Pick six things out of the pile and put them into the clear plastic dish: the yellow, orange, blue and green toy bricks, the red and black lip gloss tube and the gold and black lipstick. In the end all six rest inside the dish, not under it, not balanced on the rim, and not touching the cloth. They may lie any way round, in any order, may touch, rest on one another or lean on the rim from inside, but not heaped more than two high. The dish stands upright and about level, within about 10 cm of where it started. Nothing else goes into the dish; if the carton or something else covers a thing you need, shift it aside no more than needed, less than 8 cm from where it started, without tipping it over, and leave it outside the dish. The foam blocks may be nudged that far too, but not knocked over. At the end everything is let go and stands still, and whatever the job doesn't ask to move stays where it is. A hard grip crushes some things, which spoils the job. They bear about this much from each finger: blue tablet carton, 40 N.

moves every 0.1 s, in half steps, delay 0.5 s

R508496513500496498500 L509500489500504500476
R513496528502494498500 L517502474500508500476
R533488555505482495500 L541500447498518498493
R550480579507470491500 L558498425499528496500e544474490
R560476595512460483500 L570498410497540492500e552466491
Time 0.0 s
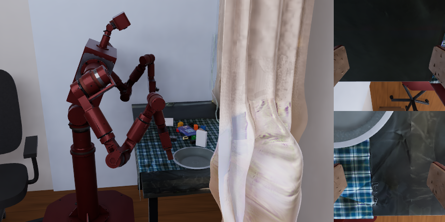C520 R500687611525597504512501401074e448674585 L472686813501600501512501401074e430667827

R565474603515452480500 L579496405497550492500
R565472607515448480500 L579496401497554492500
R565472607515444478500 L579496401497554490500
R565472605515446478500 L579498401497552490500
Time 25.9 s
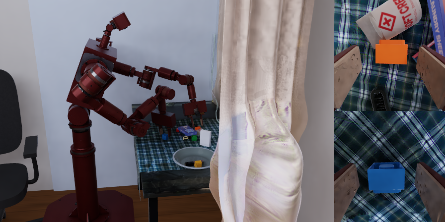C520 R496708712511598515581500442051e449666650 L545705739518593468404510475050e469629792

R500502500500500500471 L500500500500500500471
hold
hold
hold
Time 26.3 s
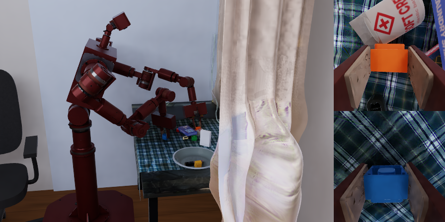C520 R496709712511598515582500442030e449666649 L546707738518593468404510475031e468629788

hold
R498482498 L500484500
R497462496 L500468500
R503442480 L496444499
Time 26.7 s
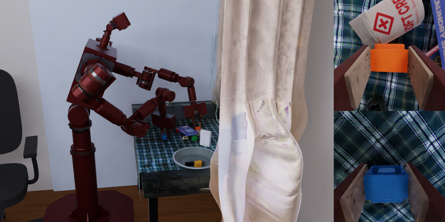C520 R496709712511598515582500442030e449666649 L546707738518593468404510475031e469629788

R508426467 L492422499
R523452428500512500490 L466438496500498500490
R538484392500522500490 L440460484500494500490
R546496375500528500490 L412484477500490498490
R547500369498532500490 L388498465500490498490
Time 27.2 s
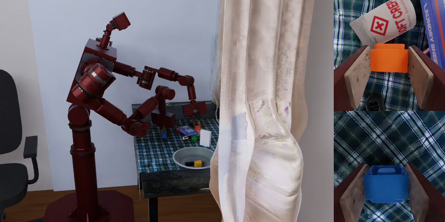C520 R496705711510598514582500442031e450666649 L544703737517593468403509475031e469628791

R547502367498534500490 L387504457500488500490
R550502365500536500490 L388502445500486500490
R548502365500536500490 L392502434502486500490
R548500365500536500490 L397500426500486500490
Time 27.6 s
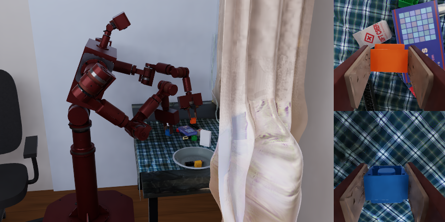C520 R504696690513598513573500432031e455668640 L532690733519593468405509470031e469628804

R547500367500534500490 L407502421500488500490
R547500367500532500490e513498445 L416504419500490500490e486528424
R544508381498526500490e508498453 L438530435e479534441
R537516398498522500490 L458556454500498500490
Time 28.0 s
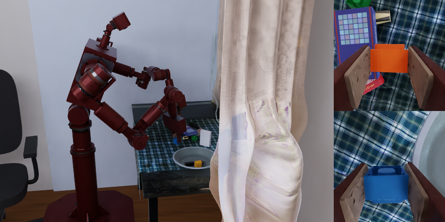C520 R513696664516598510555499417031e457671627 L510691723522593471409509460031e466635807

R523534432500512500490 L481558477
R513550463 L493554491
R504542484 L498540500
R499528496 L498524500
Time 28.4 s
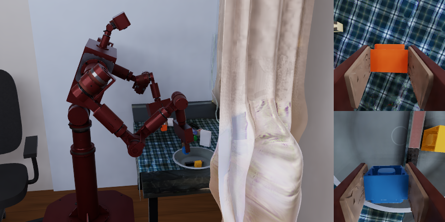C520 R524696633518598505531500405031e459672613 L489694705524593472412508453031e462642795

R498514500500500500514 L498512500500500500514
R500506500500500502514 L500504500500500500514
R500502500500500502507 L502502500500500500507
Le506492503
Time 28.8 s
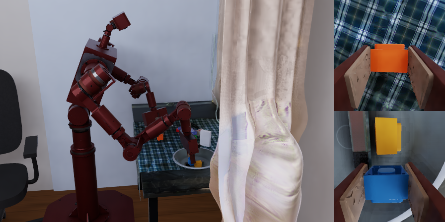C520 R528704623518598504526499403031e458673607 L487704702524593474413509451031e459646791

Le506492503
hold
hold
hold
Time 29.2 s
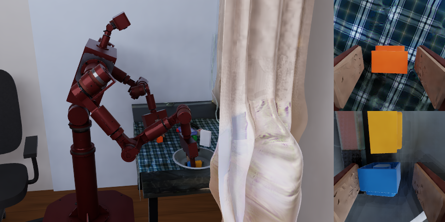C520 R527707623517599504526500403046e456674607 L487707702524593474413508451046e458648791

R498486504 L500486500
R497472508 L500470502
R483470536500498498500 L513450510
R467472564500496498500 L526436517
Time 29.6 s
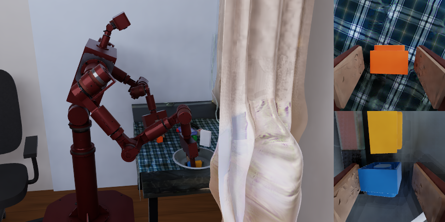C520 R527707623517599504526500403045e456673607 L487707702524593474413509451045e459647791

R454486593500492500500 L558446538508502499529
R445496610500490500500 L584464555516502498529
R441500613502490500500 L597470563519502496506
R443500614502488500500 L600472565521502497500
R443498614500488500500 L595478563519502496500
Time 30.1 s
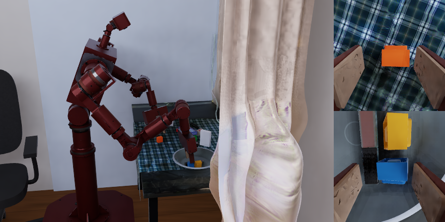C520 R524700630518598504527499404045e456673612 L489697704524593473413508451045e462642792

R441498613500488500500 L588486556517502496500
R440498617500486500500 L566510535508500499500
R440498617500488500500 L544532518
R443498612500490500500 L521532507
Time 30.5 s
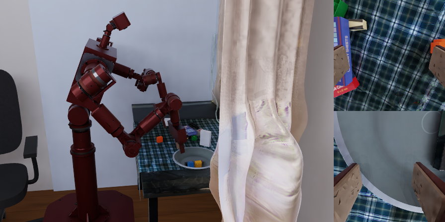C520 R513700651518598506533500406045e452674623 L506691715525596484412516455074e467633794

R446498608500490500500 L510524499
R454498591502492500500 L504512499
R462498572e499488524
R476498547500498500500e511492509 Le506486503
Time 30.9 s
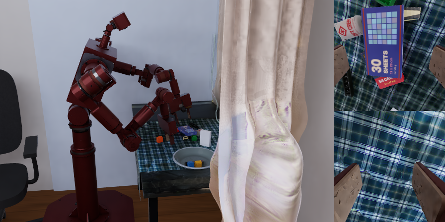C520 R499700679517598507542499409045e444673638 L525691726527596493412521457074e470626792

R486498526 Le506484503
R492500513
hold
hold
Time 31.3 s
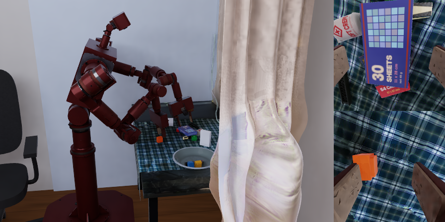C520 R489700699516598509546500411045e440670648 L525695726526596493412521457074e469627792

hold
R502512496500498500500 L510512501500498500500
R503524494 L522524503500496500500
R502532496 L518528502
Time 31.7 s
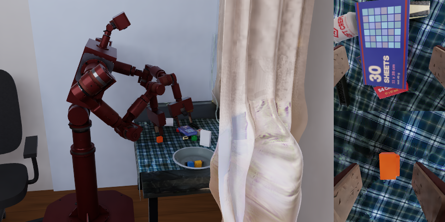C520 R487700702516598509548500412045e440670649 L525696726526596493412520458074e470626792

R502536500 L510528503
R502528500e512508481 L507522505
R502520500e518504482 L509518505
R504510499498498500460 L508514503497500506500
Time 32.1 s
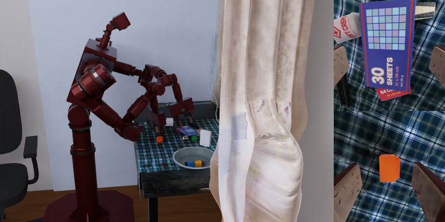C520 R488701702517598509548500412045e440670649 L527697726527596493413521456074e470626791

R500504500500500500460 L502510500492498513500
R500502500500500500478 L500512498489498519500
R500502500500500500478 L502512498489498521500
R500500500500500500478 L501512496492500517500
